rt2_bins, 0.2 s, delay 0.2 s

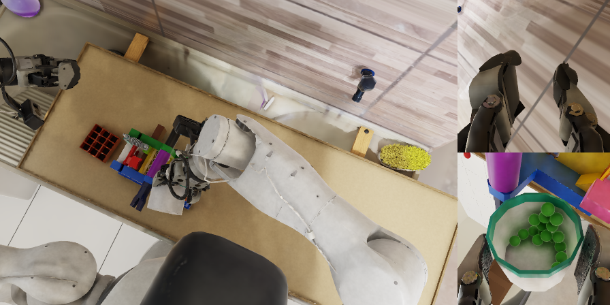R 243 160 162, -39 41 -82, 17 -85 -50, 77. L 388 461 208, 56 -72 -41, 49 69 -54, 27. Camera 189 1 1060, 19 8 -98, 40 -91 0

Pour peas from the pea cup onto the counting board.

0 129 128 129 126 134 128 177 128 128 128 128 128 128 196
